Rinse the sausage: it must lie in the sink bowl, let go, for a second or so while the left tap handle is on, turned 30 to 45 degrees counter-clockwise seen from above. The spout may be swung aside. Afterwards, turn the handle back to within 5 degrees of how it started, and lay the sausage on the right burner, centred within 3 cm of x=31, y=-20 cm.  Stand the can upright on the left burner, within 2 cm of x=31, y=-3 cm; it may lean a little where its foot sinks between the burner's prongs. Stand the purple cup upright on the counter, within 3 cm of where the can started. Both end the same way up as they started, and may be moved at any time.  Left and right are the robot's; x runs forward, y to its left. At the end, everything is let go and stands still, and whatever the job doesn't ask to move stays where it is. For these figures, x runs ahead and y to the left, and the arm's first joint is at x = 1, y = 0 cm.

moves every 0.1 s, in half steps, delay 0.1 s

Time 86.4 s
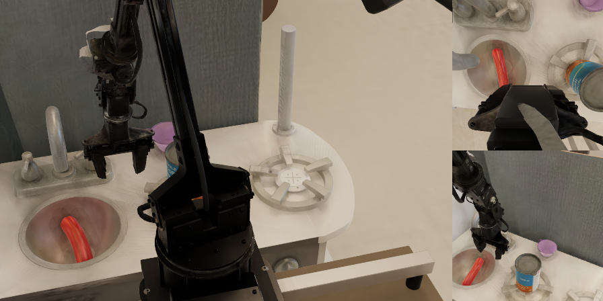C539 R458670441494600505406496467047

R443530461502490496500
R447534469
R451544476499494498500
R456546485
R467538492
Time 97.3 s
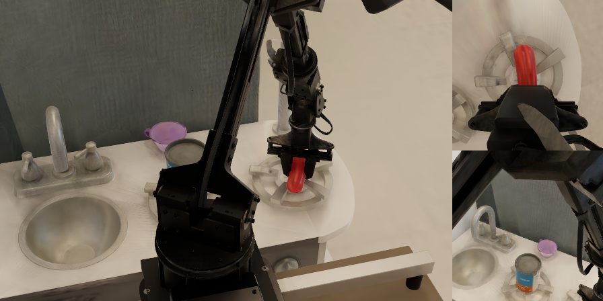C539 R525686459500600505402499519024

R500510503503502500521
R501504504503502500521
R503504503502500499514
R501504504
R501504502
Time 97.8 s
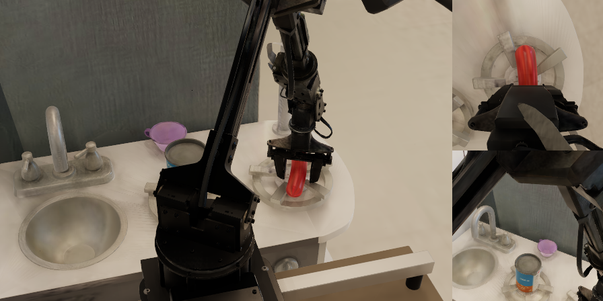C539 R525687459500600505402499519043

R501504502
R501504502
hold
hold
R501504502
R501502502
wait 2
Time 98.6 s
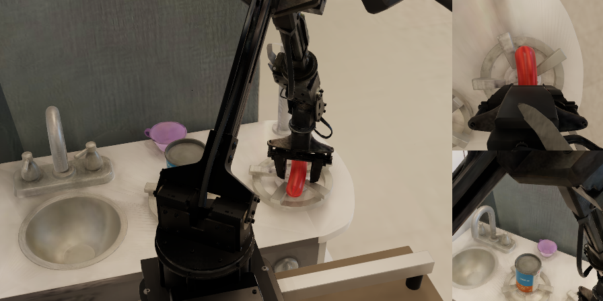C539 R525687459501600506402499519043

hold
R501482502
R500464500
R508438491500500500513
R518416484502500499513
R528418474502500499507
R534426469
R528446471
